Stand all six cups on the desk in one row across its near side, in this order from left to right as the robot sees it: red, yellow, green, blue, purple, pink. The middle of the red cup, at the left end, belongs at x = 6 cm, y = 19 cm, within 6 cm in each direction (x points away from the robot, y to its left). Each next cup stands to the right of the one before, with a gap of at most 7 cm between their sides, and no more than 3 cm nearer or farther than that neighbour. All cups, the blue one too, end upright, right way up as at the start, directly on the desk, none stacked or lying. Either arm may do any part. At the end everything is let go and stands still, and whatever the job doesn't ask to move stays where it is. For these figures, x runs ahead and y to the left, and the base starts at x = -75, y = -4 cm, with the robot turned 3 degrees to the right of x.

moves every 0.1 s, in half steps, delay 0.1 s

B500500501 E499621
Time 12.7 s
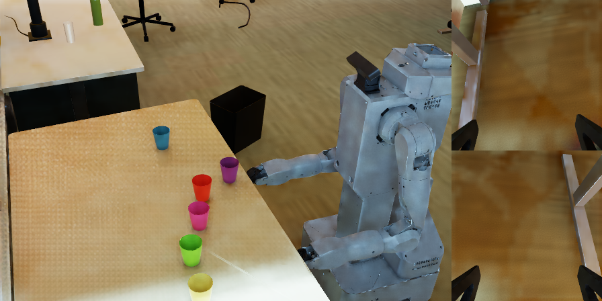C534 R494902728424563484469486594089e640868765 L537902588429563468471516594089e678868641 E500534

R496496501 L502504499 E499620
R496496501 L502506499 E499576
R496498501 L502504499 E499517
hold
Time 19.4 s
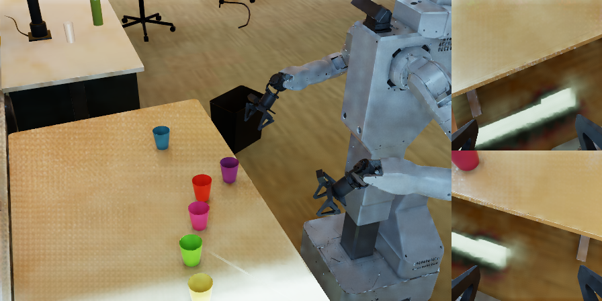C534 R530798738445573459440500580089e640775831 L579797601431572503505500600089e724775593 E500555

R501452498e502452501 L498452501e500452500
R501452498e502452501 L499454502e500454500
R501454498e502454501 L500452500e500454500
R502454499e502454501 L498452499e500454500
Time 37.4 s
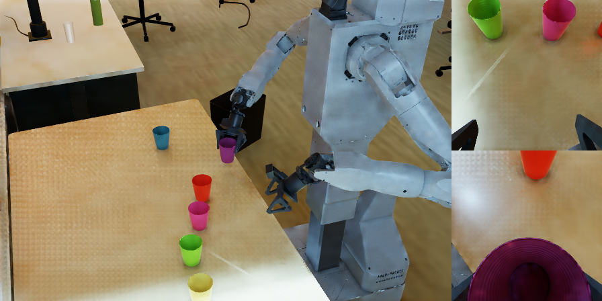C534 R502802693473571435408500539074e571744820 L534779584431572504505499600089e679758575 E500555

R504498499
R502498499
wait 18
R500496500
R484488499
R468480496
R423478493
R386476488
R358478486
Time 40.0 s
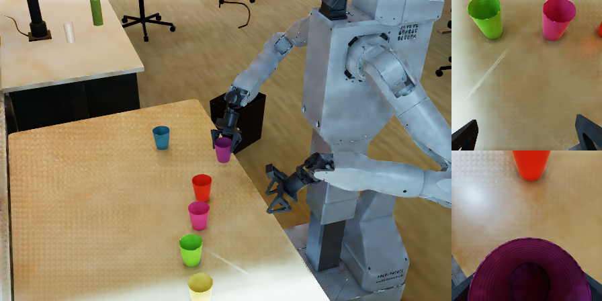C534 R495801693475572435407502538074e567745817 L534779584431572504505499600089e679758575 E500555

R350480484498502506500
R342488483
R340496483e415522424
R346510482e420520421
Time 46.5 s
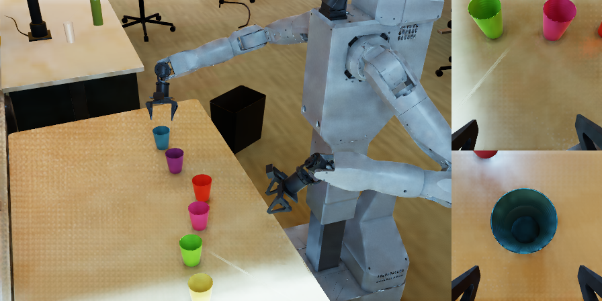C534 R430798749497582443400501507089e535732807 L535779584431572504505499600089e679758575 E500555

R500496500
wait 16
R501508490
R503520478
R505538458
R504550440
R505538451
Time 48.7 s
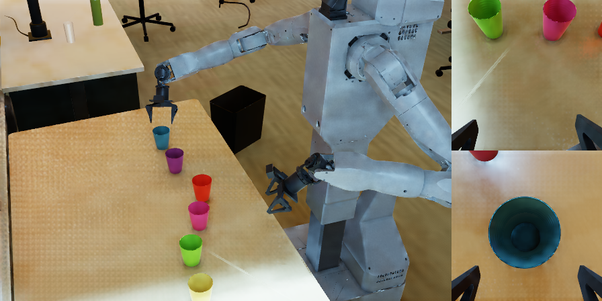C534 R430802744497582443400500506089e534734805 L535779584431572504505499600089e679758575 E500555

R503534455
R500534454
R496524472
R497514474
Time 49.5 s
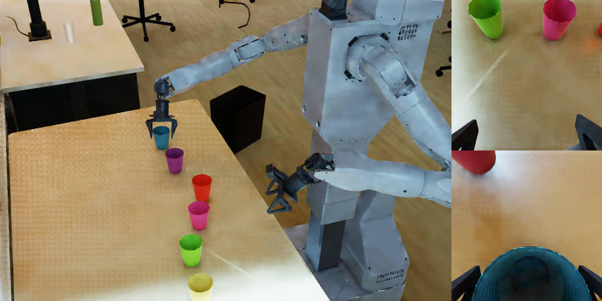C534 R431812732498582443400501505086e532741797 L535779584431572504505499600089e679758575 E500555

R500498500502500501492
R498498501502500501492
R498498501500500500492
R500498500500500500492
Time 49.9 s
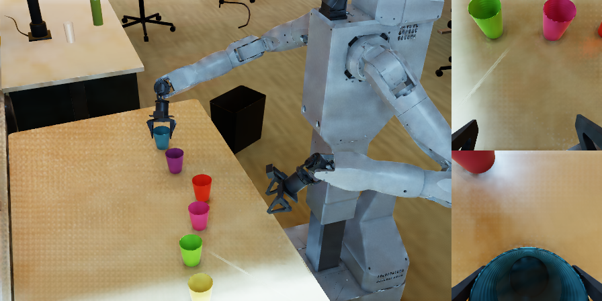C534 R431812732498582443400501505075e532741797 L535779584431572504505499600089e679758575 E500555

R500496500500500500495
R501496498500500500495
R500478500500500500506
R500458500
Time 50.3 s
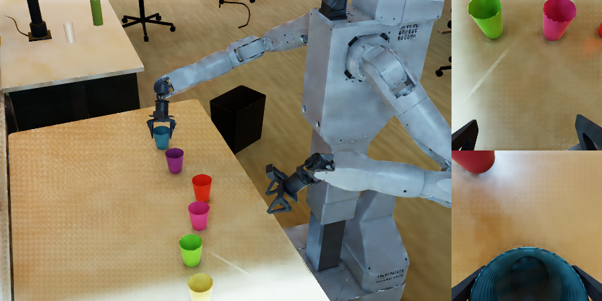C534 R431812732498582443400501505075e532740797 L535779584431572504505499600089e679758575 E500555

R501444496
R498434499
R495450503
R494474505
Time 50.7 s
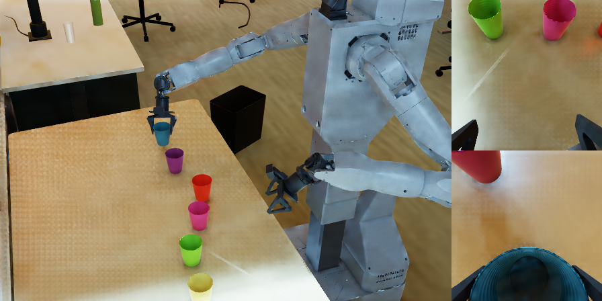C534 R432804731498583444400501504075e532738799 L535779584431572504505499600089e679758575 E500555

R499492502
R502494501
R500494500
R499494502
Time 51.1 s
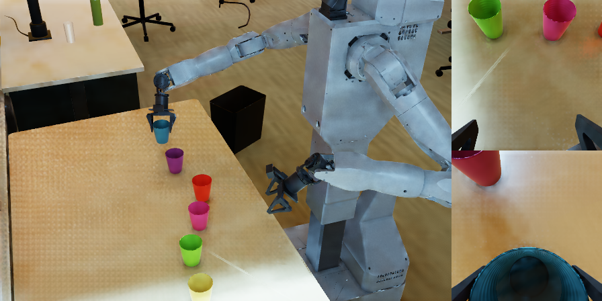C534 R431803731498583444400501505075e532737800 L535779584431572504505499600089e679758575 E500555

R499494502
R500494500
R500494500
R499494502
R499496502
R499496502
R499496502
R500496500
R500496500
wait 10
R501478498
R502460494500498500500
R513432464499494502500
R521414438499490502500
R535422400498484501500
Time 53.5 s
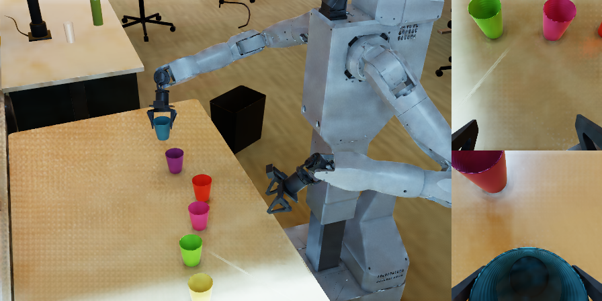C534 R433796728500583444400502503075e532736801 L535779584431572504505499600089e679758575 E500555

R543440381499484502500
R551466367499482502500
R556480358498480501500
R557490356498480499500
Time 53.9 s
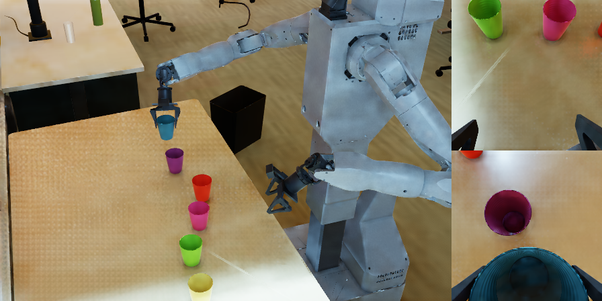C534 R441785707504583444400501494075e529735798 L535779584431572504505499600089e679758575 E500555

R554490358500480500500e475536432
R554494360498480501500e475538423
R555500356496482501500
R551536374498484499500
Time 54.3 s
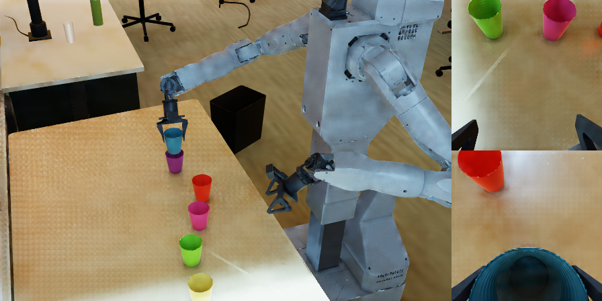C534 R451785682511583445402501481075e524742786 L535779584431572504505499600089e679758575 E500555

R543564388500484500500
R531586420498486499500
R520598450500490500500
R511580472
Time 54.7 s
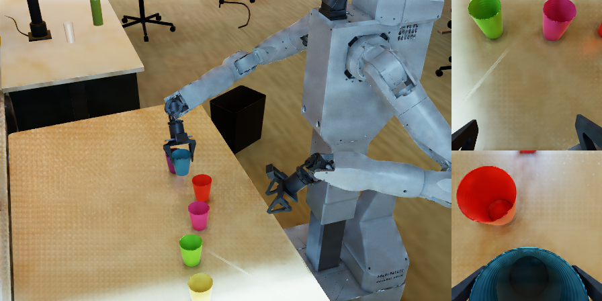C534 R459798663517582446404501471075e523749774 L535779584431572504505499600089e679758575 E500555

R505566489
R504542493
R502528492
R504508489498498501515
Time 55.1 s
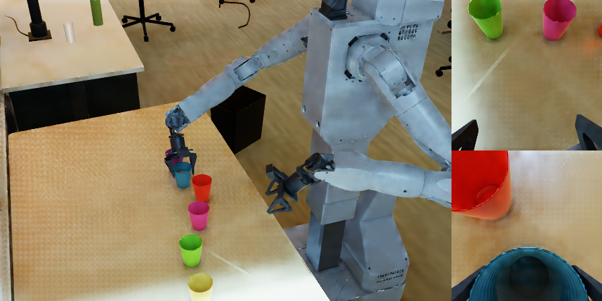C534 R459811663518583447404502471075e524753770 L535779584431572504505499600089e679758575 E500555

R506502487498498501515
R507500492499498502511
R504500495
R504502495
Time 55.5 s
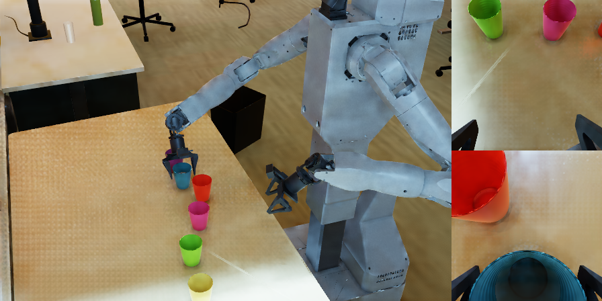C534 R459812662517582446404501471089e524753769 L535779584431572504505499600089e679758575 E500555

R503502497
R504500495
R504498495
hold
hold
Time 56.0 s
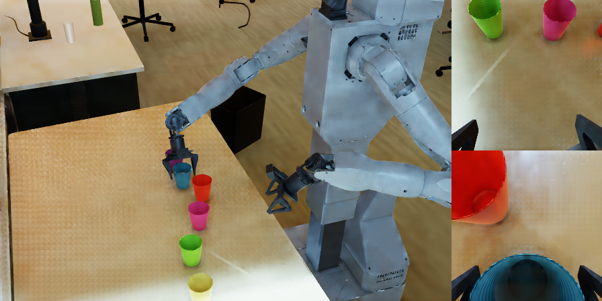C534 R459811661517582446404500471089e524753769 L535779584431572504505499600089e679758575 E500555

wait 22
R500478500499502498500
R501458498
R507428477494506498500
R512408460492508498500
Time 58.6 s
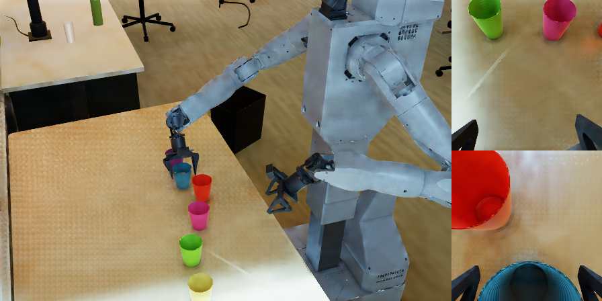C534 R461808659517582445404501472089e524753768 L535779584431572504505499600089e679758575 E500555

R525416424490510499500
R535438394488512498500
R549466369487512496500
R563488356485508493500
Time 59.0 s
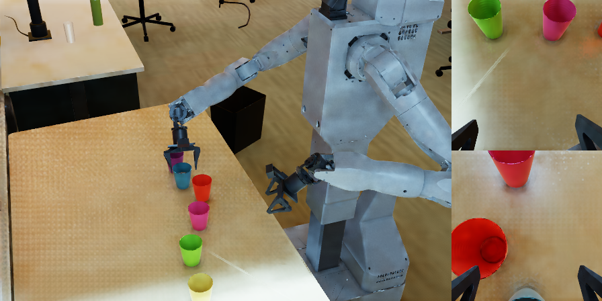C534 R462793646511578438402499481089e524755764 L534779584431572504505499600089e679758575 E500555

R562508364487508494500
R554512377489508495500
R536518417493506496500
R522524450
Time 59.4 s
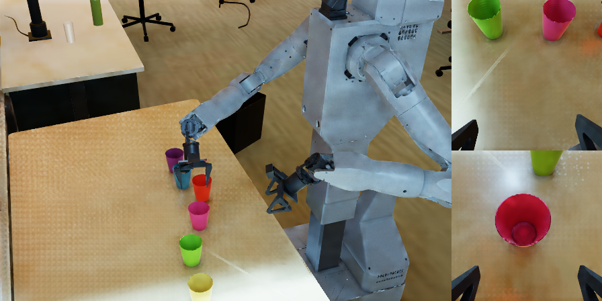C534 R474795620509572431401500486089e528762749 L534779584431572504505499600089e679758574 E500555

R507516483
R496506501e508504494
R497496503e507502498
R499496502
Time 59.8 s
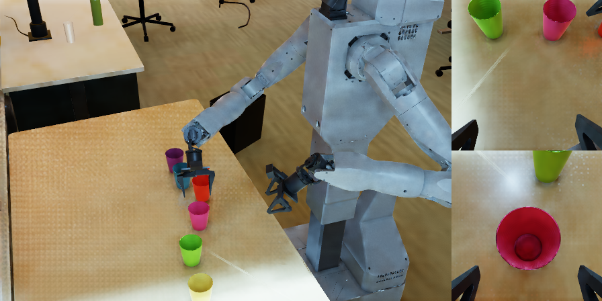C534 R475798616509572431401500488089e530765744 L535779584431572504505499600089e679758575 E500555

R505496497
R505498497
R502496501
R500496500
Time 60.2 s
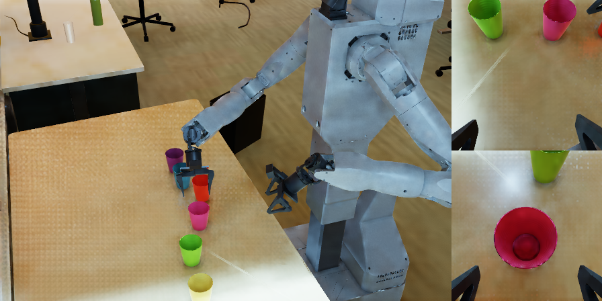C534 R475797616509571431401500488089e530765744 L535779584431572504505499600089e679758575 E500555

hold
hold
R500496500
hold
R500496500
R500496500
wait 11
R502510494
R504524487
R507542469
R512554455
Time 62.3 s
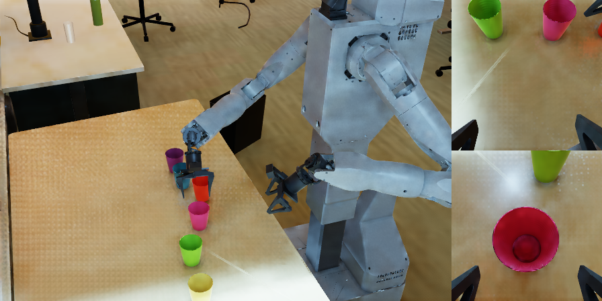C534 R475800615509571431401501488089e531766742 L535779584431572504505499600089e679758575 E500555

R511536464
R509526463
R504526459
R499522464
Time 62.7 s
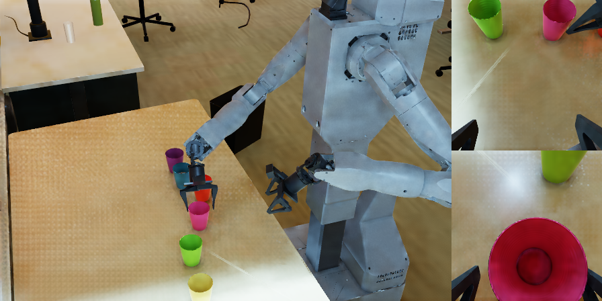C534 R478809607510571431401502487089e533768735 L535779584431572504505499600089e679758575 E500555

R502508467
R498498480497500503495
R492492491497502503495
R494494500499502502492
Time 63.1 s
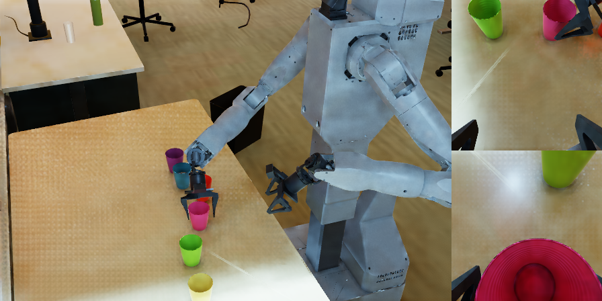C534 R479812602510571430401502487086e534768730 L535779584431572504505499600089e679758575 E500555

R495494503500500500492
R493494502499500502492
R493496502501500502492
R496496501500500500492
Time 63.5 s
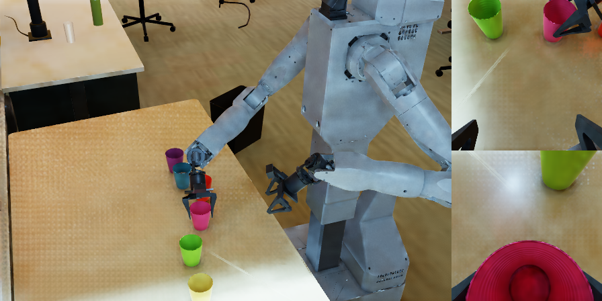C534 R479812602510571430401501487075e534768730 L535779584431572504505499600089e679758575 E500555

R496494501500500500492
R498496501500500500495
R499496502500500500495
R500476500500500500506
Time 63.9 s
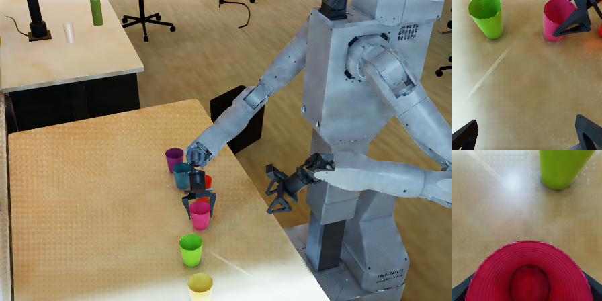C534 R478812602510571430401501487074e534768730 L535779584431572504505499600089e679758575 E500555

R500456500
R496444505
R494438506
R493460508
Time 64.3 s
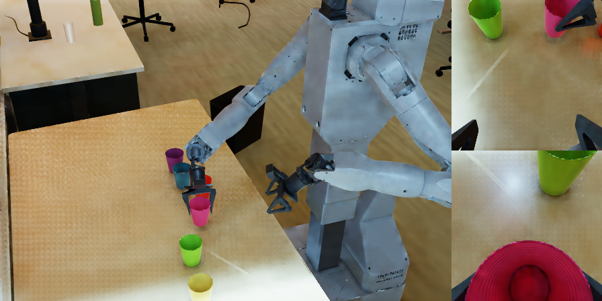C534 R478806602509571430401501487074e533767731 L535779584431572504505499600089e679758575 E500555

R496484505
R501498502
hold
hold
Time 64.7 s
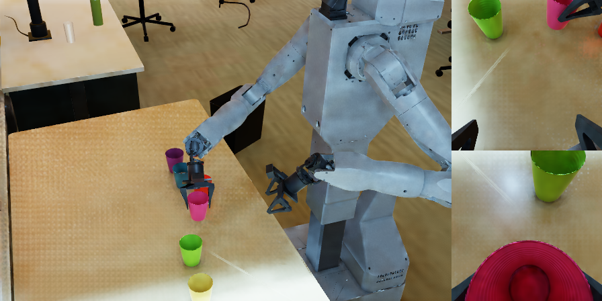C534 R477801603509571430401500487074e531766732 L535779584431572504505499600089e679758575 E500555

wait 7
R499496502
R500496500
hold
hold
R500496500
R500496500
R500496500
hold
R500496500
hold
hold
hold
hold
R499478502
R498460506
R487436536
R472414563
R452422602
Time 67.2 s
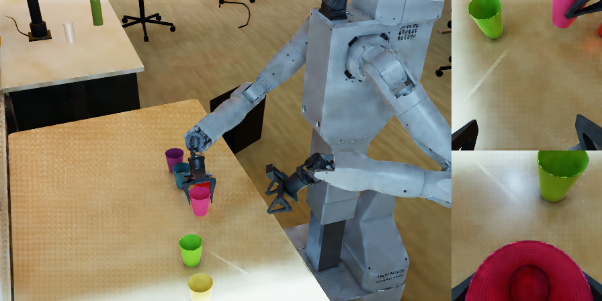C534 R478795606511571430401502486074e530765737 L535779584431572504505499600089e679758575 E500555

R443444625
R447472637
R449488639
R456500637
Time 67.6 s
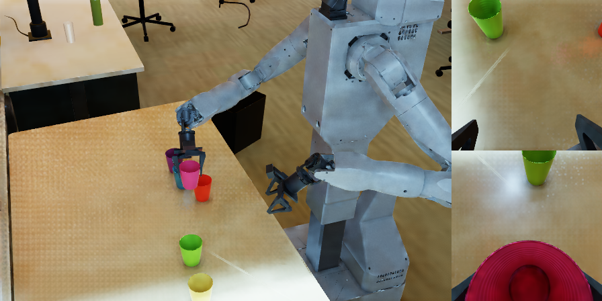C534 R468784629509571430401501487074e526760754 L535779584431572504505499600089e679758575 E500555

R456502637
R456502637
R454502636
R454502636
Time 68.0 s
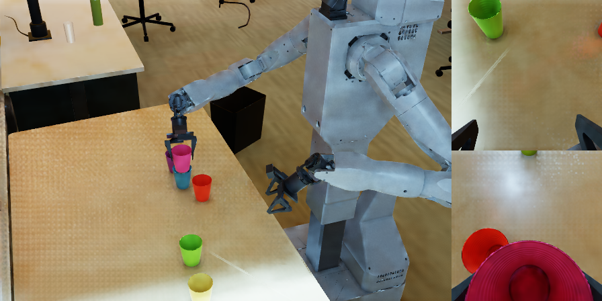C534 R459784655510571430401501487074e528755772 L535779584431572504505499600089e679758575 E500555

R454502636
R454504636
R454504636
R454508636
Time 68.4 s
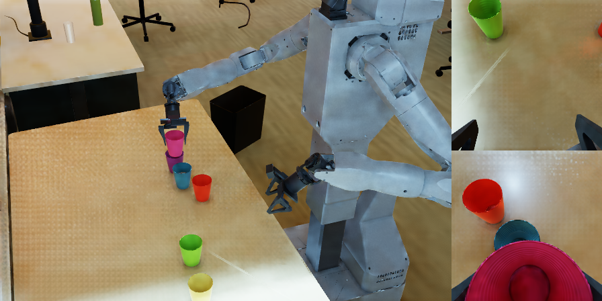C534 R451783680510571430401501487074e530749786 L535779584431572504505499600089e679758575 E500555

R454512635e516478543
R459544621e517492526
R466576605
R483604570
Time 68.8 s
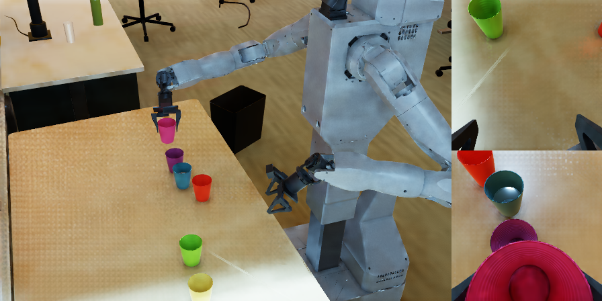C534 R441787706508570429401499488074e533746793 L535779584431572504505499600089e679758575 E500555

R496614541
R501592511
R502566492
R499538489
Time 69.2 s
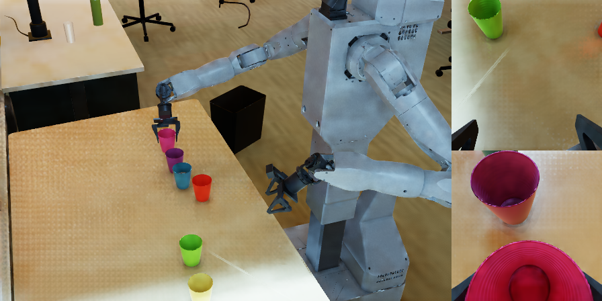C534 R440807715510571431401502488074e534749791 L535779584431572504505499600089e679758575 E500555

R498526493
R497510495499500502517
R499502496499500502517
R497498497499500502512
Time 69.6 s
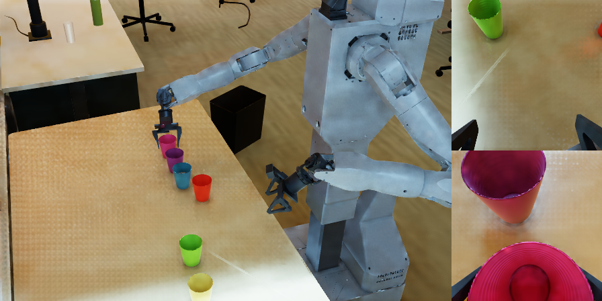C534 R440812714510571430401502487083e534751789 L535779584431572504505499600089e679758575 E500555

R497498497
R499498496
R499498496
R499498496
R499498498
hold
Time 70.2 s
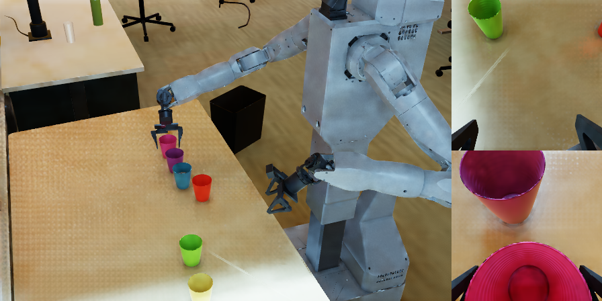C534 R440812714510571430401501487089e534751789 L535779584431572504505499600089e679758575 E500555

hold
hold
hold
hold
hold
hold
R500496500
hold
R501496498
R500496500
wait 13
R500482500 L490496484
R500466500 L478496468
R504434501 L456496432e462456428
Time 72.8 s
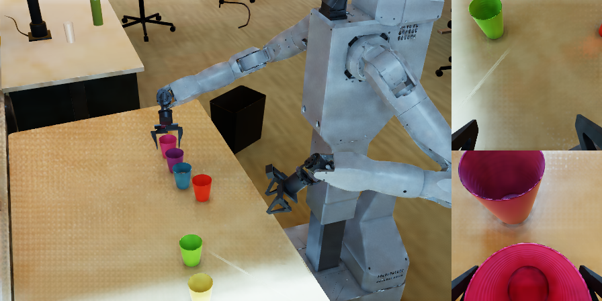C534 R440812713510571430401501487089e534751789 L534779582431572504505500600089e678757573 E500555

R504406507 L439494406e448438404
R524400518 L422492380e433426392
R543410524 L413488360495500503500e423426397
R572444531 L409484359e419428408
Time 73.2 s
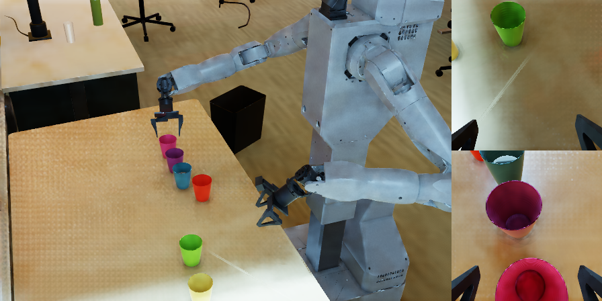C534 R442794713509570429401500487089e536746796 L524780567431572505505498600089e670749560 E500555

R558484528 L441482405
R570504530505500497500 L442482409e446446446
R549500519 L463490451e465450458
R569498519 L451498422e450454458
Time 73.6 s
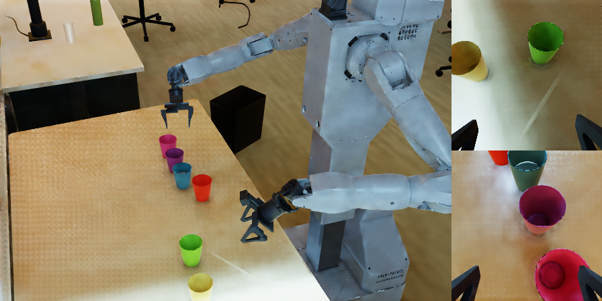C534 R454789718509571430401500488089e543741808 L512780550430572505505499600089e659740548 E500555

R540498520 L462486434
R556500528 L441488413e443478474
R544502520 L456490438e460478479
R547506517e532486526 L445506418e442490484
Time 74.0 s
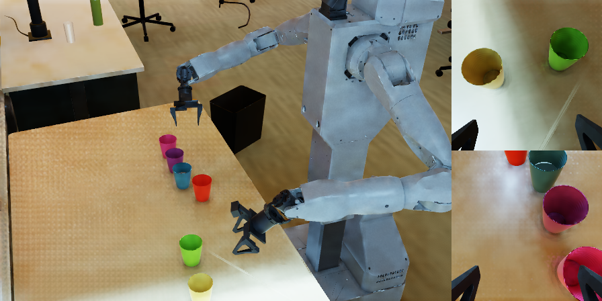C534 R463788720508571430401499488089e550737815 L505781539431572504505499600089e651735543 E500555

R537502516e527486521 L429510390496498505500
R526502510 L425536389498498506500e415526505
R517506505 L426564400e409540516
L445574433e425540519
